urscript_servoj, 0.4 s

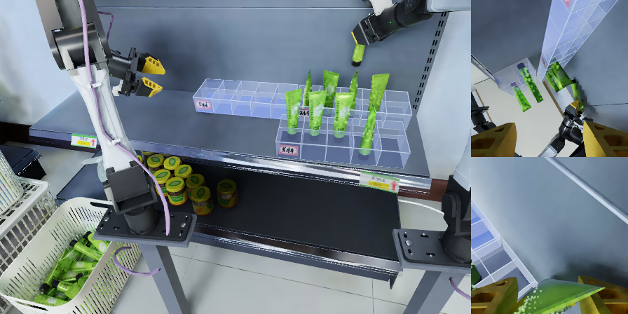R joints 9 104 87 -17 -22 -28, 506 -169 687, 70 49 -51, 65 -73 20, 38. L joints 32 113 91 -84 59 -37, 354 363 622, 33 -80 -50, 87 5 49, 44. Camera -416 1 1016, 75 17 -64, 16 -98 -8
servoj([0.1504, 1.8097, 1.5118, -0.2940, -0.3863, -0.4831]) # right
rq_move(150) # right
servoj([0.5518, 1.9780, 1.5829, -1.4590, 1.0236, -0.6376]) # left
rq_move(135) # left

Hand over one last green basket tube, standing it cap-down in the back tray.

servoj([0.0271, 1.6765, 1.3808, -0.3432, -0.3177, -0.3986]) # right
rq_move(255) # right
rq_move(136) # left
